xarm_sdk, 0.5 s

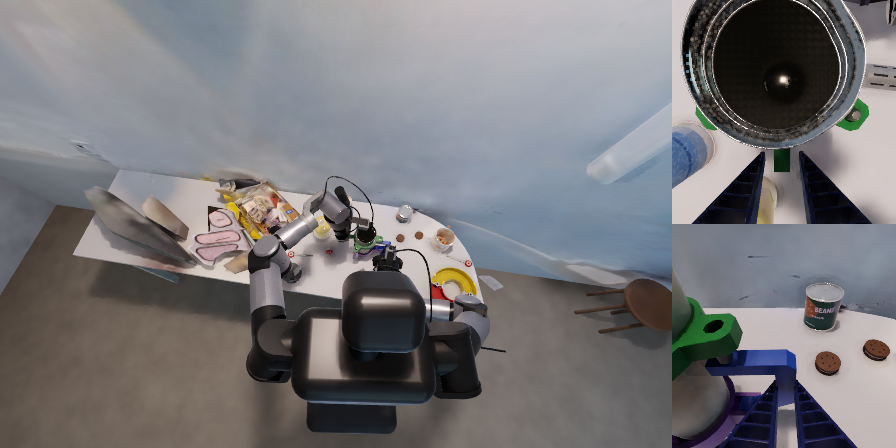R 414 -153 83, 92 -10 -37, -11 -99 0, 16. L 447 22 129, -2 -29 -96, -99 11 -1, 33. Camera -1 53 1270, 40 2 -92, 2 -100 -1
right.set_servo_cartesian([413.7, -152.6, 83.5, -179.9, -68.3, -6.4])
right.set_gripper_position(131)
left.set_servo_cartesian([446.7, 21.5, 128.5, -179.4, -16.9, -96.5])
left.set_gripper_position(273)

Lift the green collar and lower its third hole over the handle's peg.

right.set_servo_cartesian([417.8, -153.2, 83.6, -180.7, -64.2, -5.4])
right.set_gripper_position(0)
left.set_servo_cartesian([446.7, 21.5, 128.5, -179.5, -16.9, -96.6])
left.set_gripper_position(282)
